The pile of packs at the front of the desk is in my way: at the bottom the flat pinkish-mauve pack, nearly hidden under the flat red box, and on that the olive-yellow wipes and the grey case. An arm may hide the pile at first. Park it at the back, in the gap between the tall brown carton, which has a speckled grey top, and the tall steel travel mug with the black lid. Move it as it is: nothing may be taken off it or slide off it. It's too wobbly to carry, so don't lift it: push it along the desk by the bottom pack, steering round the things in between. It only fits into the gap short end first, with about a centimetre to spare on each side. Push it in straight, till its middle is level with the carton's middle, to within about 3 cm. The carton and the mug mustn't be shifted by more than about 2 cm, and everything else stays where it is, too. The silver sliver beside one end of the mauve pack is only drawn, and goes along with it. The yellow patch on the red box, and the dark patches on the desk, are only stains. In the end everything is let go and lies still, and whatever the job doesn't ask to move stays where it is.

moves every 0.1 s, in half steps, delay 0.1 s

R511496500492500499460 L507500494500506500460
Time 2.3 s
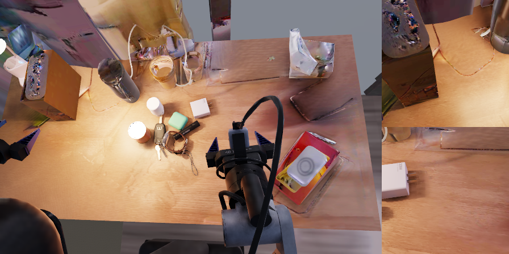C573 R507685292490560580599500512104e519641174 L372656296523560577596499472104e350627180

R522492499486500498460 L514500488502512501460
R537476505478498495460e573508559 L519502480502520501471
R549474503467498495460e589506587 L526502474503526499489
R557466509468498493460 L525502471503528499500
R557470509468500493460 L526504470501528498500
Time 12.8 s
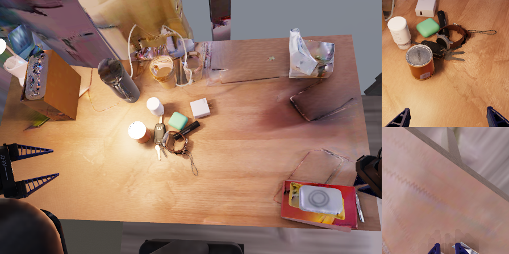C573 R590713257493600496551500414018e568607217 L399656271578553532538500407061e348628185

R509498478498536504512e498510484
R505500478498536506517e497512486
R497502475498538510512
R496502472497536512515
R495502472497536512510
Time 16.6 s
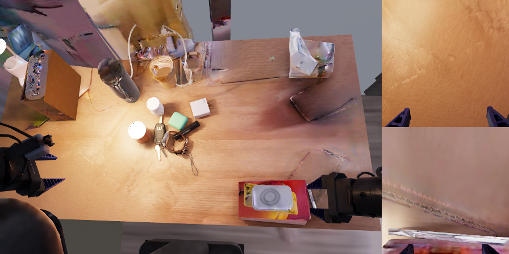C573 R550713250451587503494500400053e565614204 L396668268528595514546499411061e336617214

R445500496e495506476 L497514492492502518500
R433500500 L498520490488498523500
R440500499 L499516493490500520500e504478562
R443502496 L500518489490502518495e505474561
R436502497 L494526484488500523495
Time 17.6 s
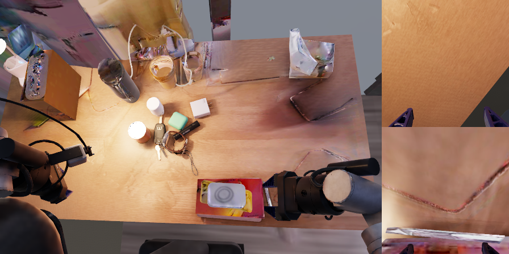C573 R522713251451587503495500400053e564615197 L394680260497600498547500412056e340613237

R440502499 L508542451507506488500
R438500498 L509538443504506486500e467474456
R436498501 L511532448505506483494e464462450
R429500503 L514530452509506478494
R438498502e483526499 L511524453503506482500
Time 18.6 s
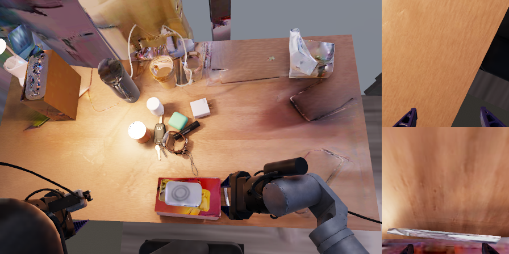C573 R493714252451587502495500400053e558625198 L402695242528595513539501408051e328601213

R439498500 L523514462503504482500
R442498499 L524514464503504482500
R435500501500502500500 L540512467508506475500
R437496500 L529512467505504483500
R442496499 L532508470504504484495
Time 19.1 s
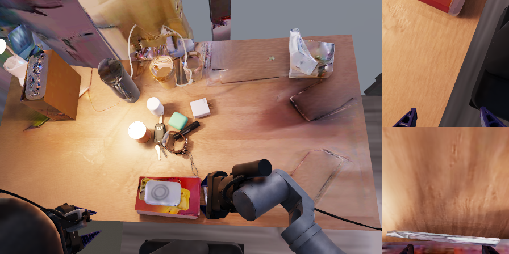C573 R476714252451587503494500400053e551632200 L411698234548586518534501406051e328599203

R434500503 L544506468507506479495
R439498500e461530499 L535508474503504482500
R444498500e460530498 L521508481500502489500
R436500503 L519504486504502491500
R442498499 L515500489503502493500
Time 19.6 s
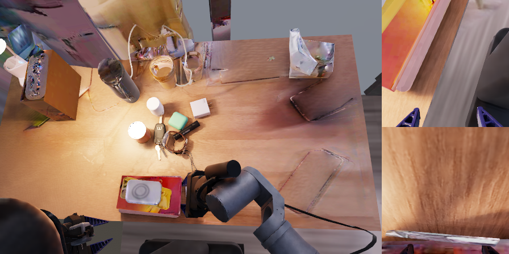C573 R463714253451587503494500400053e542639202 L419699229559578520531500405046e329602198

R444498500 L506502492
R438502502
R441498501
R447500502
R440502503
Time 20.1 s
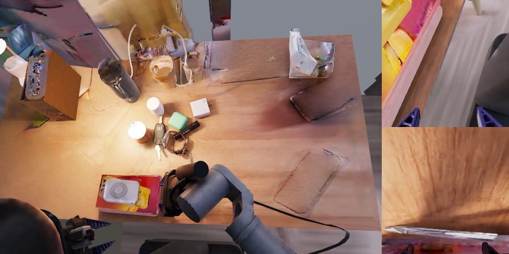C573 R448713254451587503494500400053e532644205 L420699228561577520531500405046e330603197

R442500499e454516502
R459502500e465512500
R478502500
R490502498
R512496498
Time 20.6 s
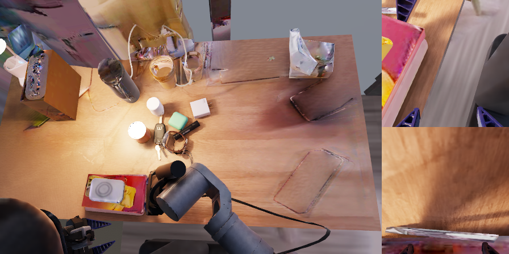C573 R438713254450587503494500400053e524647207 L420699228561576520531500405046e330603197

R529490499499500497500
R551480502500500494500
R559472503500498494500
R555474504500498494500
R556472506501498492500
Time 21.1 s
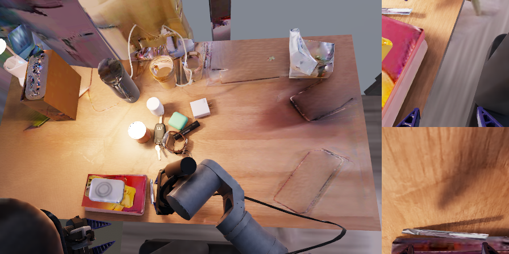C573 R449708255454589502496500400053e531645207 L420699228561576520531500405046e330603197

R560466508499496491500
R563464511501496492500
R539478510
R539478506500496496500
R552468505499494493500
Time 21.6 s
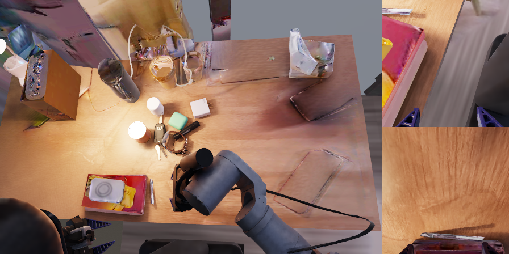C573 R461702256459591500498500400053e539641209 L420699228561576520531500405046e330603197

R565464515502496490500
R540476508e518490499
R538476507502498496500e515488500
R550470506500496494500
R563468509502496490500
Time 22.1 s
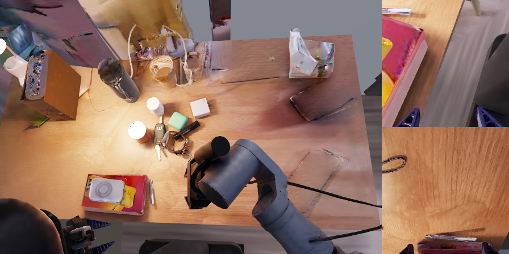C573 R474694258464593499502500400053e545637211 L420699228561576520531500405046e330603197

R540476508502498494500
R534480508502498496500
R534478506500496496500
R536480508500498494500e529470514
R526484506e528470512
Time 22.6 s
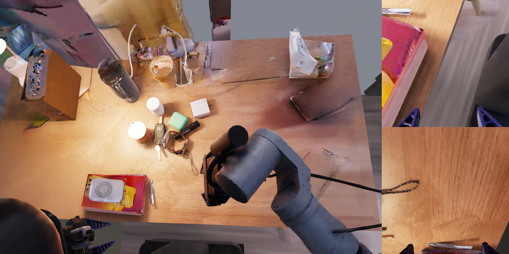C573 R485687260470595498505500400053e552631213 L420699228561576520531500405046e330603197

R520488504501498498500
R514490502
R514492504501498498500
R513494501
R512494503e517480507
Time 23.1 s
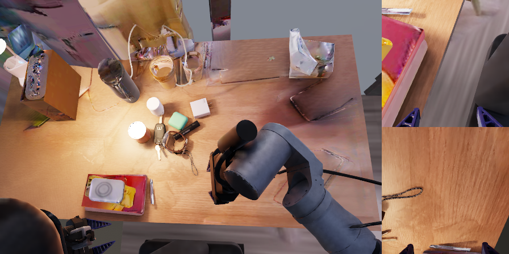C573 R489685260471596498506500400053e556627214 L420699228561576520531500405046e330603197

R512494503501500498500e518478508
R510496502
R507496499501498498500
R506496500
R504498502
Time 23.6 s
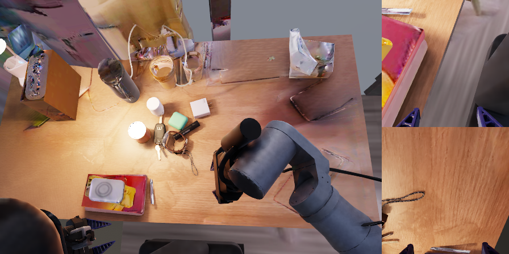C573 R491684261472596498507500400053e558624215 L420699228561576520531500405046e330603197

hold
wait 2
L511508500499500502500
L522516500
L537528500498500506500
L546540500497502507500
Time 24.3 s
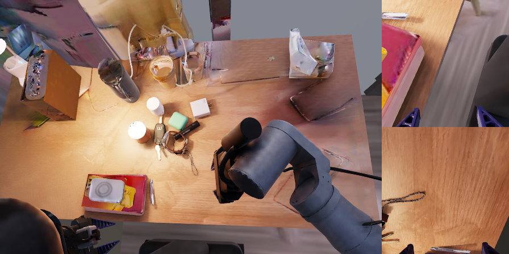C573 R491683261472596498507500400053e558623215 L424702228560577520531500405046e332608196

L547540502498502506500
L535542504498502506500
L525536508
L516532513500500504500
L507520518
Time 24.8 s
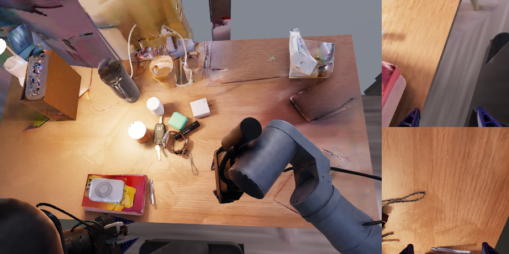C573 R491683261472596498507500400053e558623215 L433711229557580517530500404046e340623197

L503506523
L506502533498494504500
L513500540498490506500
L517498553500486506500
L516498561499484508500e537540509
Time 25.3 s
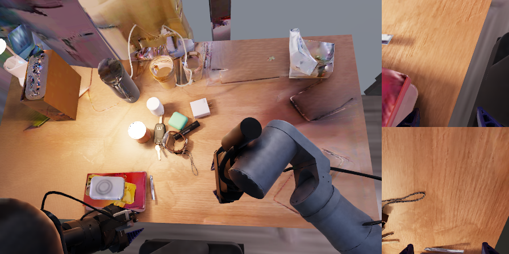C573 R491683261472596498507500400053e558623215 L436713237553583519534499406046e345629201

L514498565499482508500
L511500567498480506500
L506502568498478506500
L502500568500476506500
L498500566500472506500
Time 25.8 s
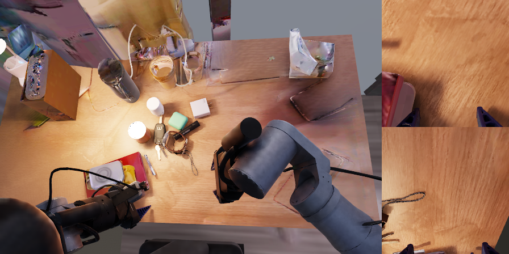C573 R491683261472596498507500400053e558623215 L440713252545586525550499414046e355638205

L495500568498470506500
L491502568498470504500
L487502568498470504500
L482502564498468504500
L479500565501466503500
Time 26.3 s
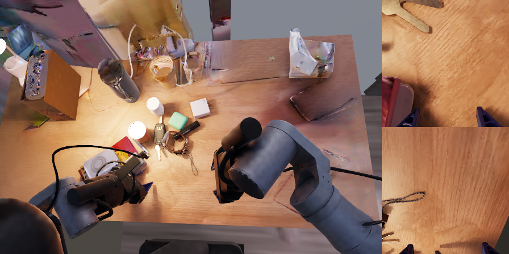C573 R491683261472596498507500400053e558623215 L439713269534588534572499430045e365644208

L474502561502466501500
L471502559502464501500
L466502555502462501500e536514496
L467500553503464499500e534512497
L460502548501462498500
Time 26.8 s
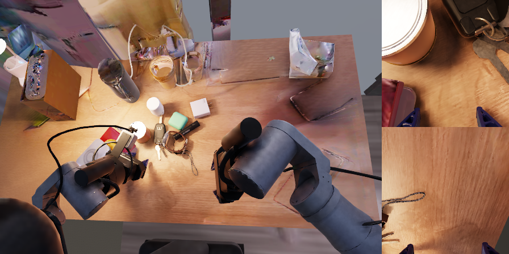C573 R491683261472596498507500400053e558623215 L433712286521587546591499460045e374648210

L456504547502462501500
L455502544502464501500
L454502542502464501500e510502522
L450502542501462503500e504500526
L449502539503464503500
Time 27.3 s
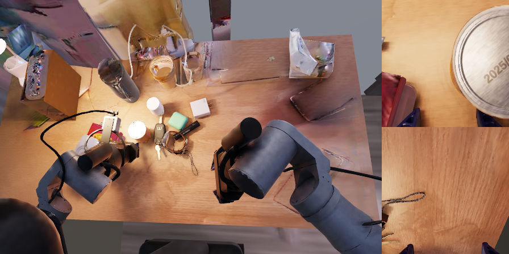C573 R491683261472596498507500400053e558623215 L423713296506586551599499490045e379649212

L452500532504468502500
L455502524502472501500
L467502517499480502500e487494525
L478502510499486502500e478492526
L488498503
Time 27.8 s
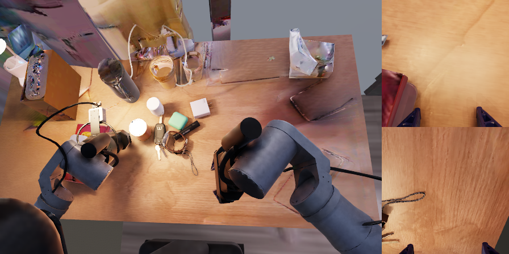C573 R491683261472596498507500400053e558623215 L414713303493585552599499514045e380649216

L497498497
L509486484500506500500
L523476471498514499500e476494496
L523470451500518500500e464492483
L515466443504520502500
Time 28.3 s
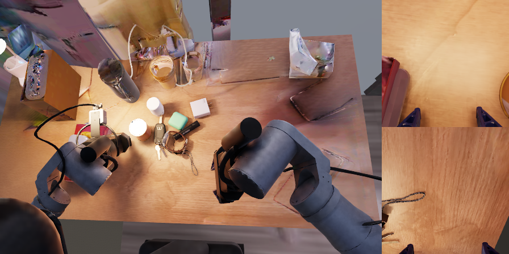C573 R491683261472596498507500400053e558623215 L417709299496585552600500509045e376648216

L512470440504520500500
L505470441507518499500
L498470438511516500500
L496470433511516500500
L499482456504510500500
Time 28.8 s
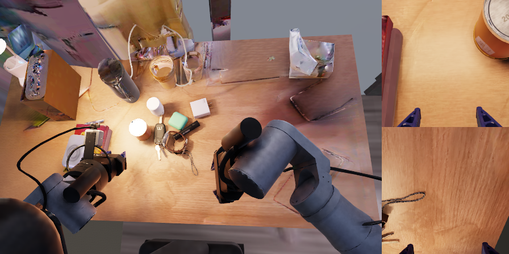C573 R491683261472596498507500400053e558623215 L418701282506581559600500490045e365644202

L491482459507508499500
L482474449514508497500
L479476431514510497500
L490484457507506499500
L483486458507502499513
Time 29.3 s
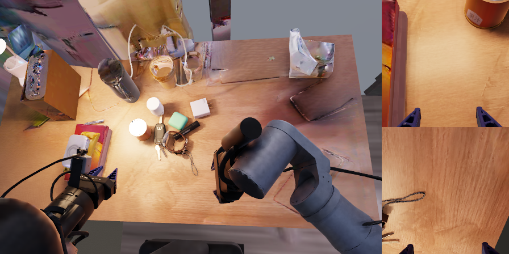C573 R491683261472596498507500400053e558623215 L415696272511575566599500483045e356636189

L484486476510500498513
L493502480498500499507e497486475
hold
hold
hold
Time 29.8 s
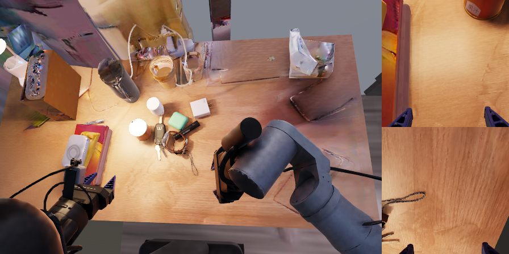C573 R491683261472596498507500400053e558623215 L414694268513572568598500482057e353630183

hold
L488498497502502501507
L478494495502504501507
L462490488503504499500
L449484481505504498500
L439484474511502500500
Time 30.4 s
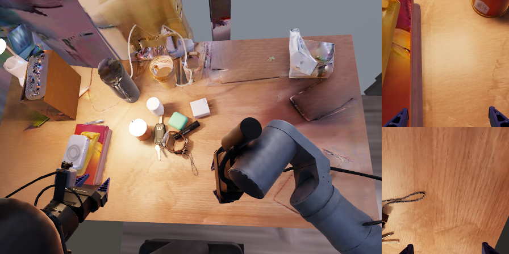C573 R491683261472596498507500400053e558623215 L408692266515571569598499480064e348624181

L438482472514502497500
L460492477507500499500
L461496479508498501500e515460448
L462486482516496498500
L453496472512494498500
